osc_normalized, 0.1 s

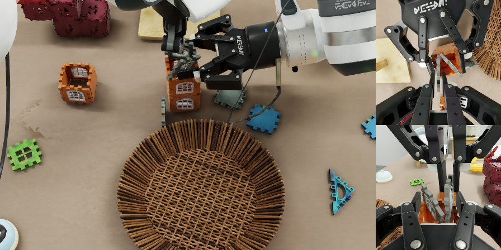R 555 35 119, -13 98 -17, 99 13 0, 54. L 569 42 147, 9 0 -100, -99 11 -9, 14. Camera -7 2 867, 50 2 -86, 4 -100 0

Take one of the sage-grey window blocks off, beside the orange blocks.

[0.000, 0.000, 0.000, 0.000, 0.000, 0.000, -0.24, 0.000, 0.000, 0.000, 0.000, 0.000, 0.000, 0.66]
